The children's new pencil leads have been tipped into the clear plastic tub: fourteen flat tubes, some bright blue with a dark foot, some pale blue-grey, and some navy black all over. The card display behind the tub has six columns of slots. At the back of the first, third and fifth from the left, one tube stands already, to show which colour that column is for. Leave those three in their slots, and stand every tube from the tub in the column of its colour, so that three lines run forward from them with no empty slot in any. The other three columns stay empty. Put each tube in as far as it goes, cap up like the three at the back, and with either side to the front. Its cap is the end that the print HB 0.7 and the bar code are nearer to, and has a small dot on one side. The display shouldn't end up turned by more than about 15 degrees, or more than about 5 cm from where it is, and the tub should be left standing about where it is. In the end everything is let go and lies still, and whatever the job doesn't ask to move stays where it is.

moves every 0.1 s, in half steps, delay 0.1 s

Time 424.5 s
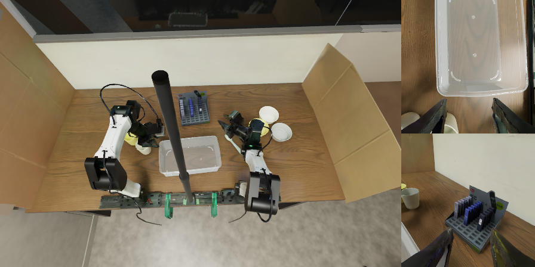C562 R525697379427511568567489574039 L449709350550587496509490401048

L500496496
hold
hold
hold
L472504461509486485500
L446506422521472468500
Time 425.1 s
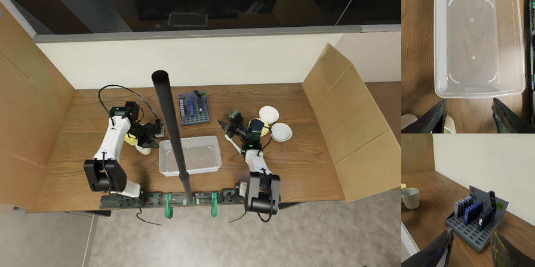C562 R525697379427511568567489574039 L448709349552585497511489401048

L446512416528464469506
L467514434531470477506
L492512465517486486500
L500506491510496492500
L503500503504502495500
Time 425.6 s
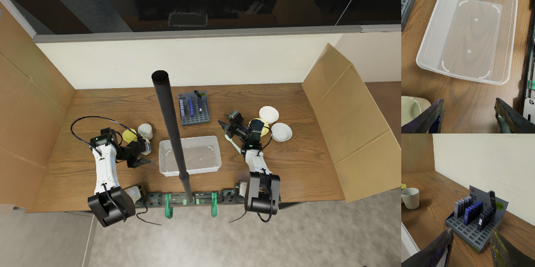C562 R525697379427511568567489574039 L439712334562576520533499405053

L503500503
L500500504
hold
hold
hold
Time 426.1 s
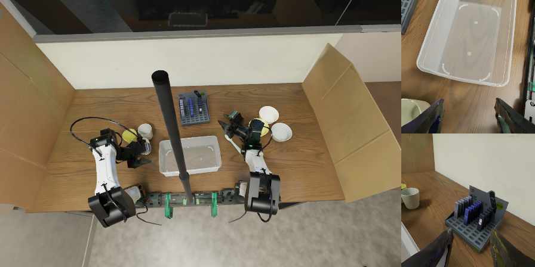C562 R525697379427511568567489574039 L439712334563575521532500405053

hold
hold
hold
hold
hold
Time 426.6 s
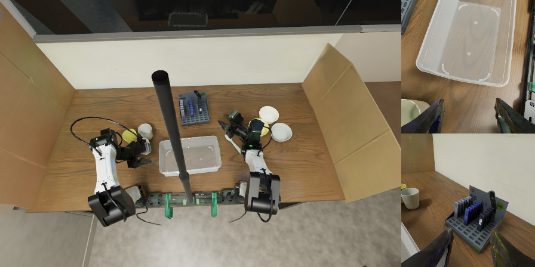C562 R525697379427511568567489574039 L439712334563575521532499405053

hold
hold
hold
hold
hold
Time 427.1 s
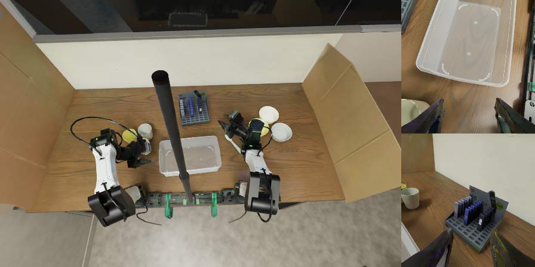C562 R525697379427511568567489574039 L439712334563575520532499405053

hold
hold
hold
hold
hold
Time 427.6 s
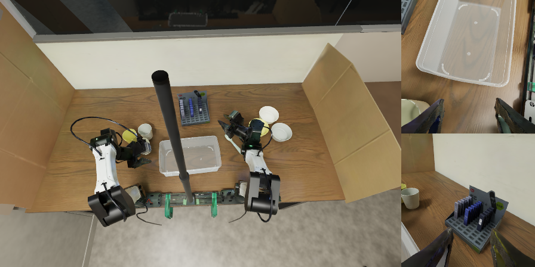C562 R525697379427511568567489574039 L439712334563575520532499405053

done
